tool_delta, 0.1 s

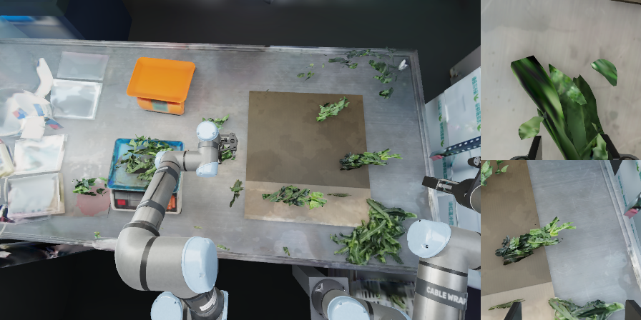R 556 751 116, 10 93 36, 96 0 -26, 87. L -161 1111 317, 0 100 0, 10 0 -99, 54. Camera 1137, -5 97 25, 100 5 0

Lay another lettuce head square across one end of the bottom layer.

R500500500500500500501 L500500499500500500501
